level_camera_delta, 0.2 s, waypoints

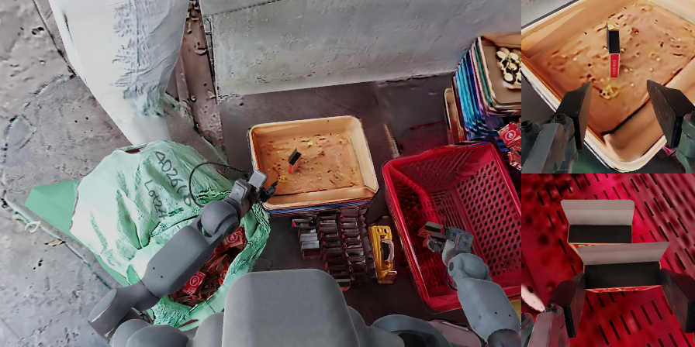R 608 1429 404, 12 84 53, 98 0 -22, 58. L 10 1195 546, 47 59 66, 82 0 -57, 45. Camera 1517, -2 90 43, 100 2 0

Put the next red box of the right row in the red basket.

R500514501500500500514 L500500500500500500501
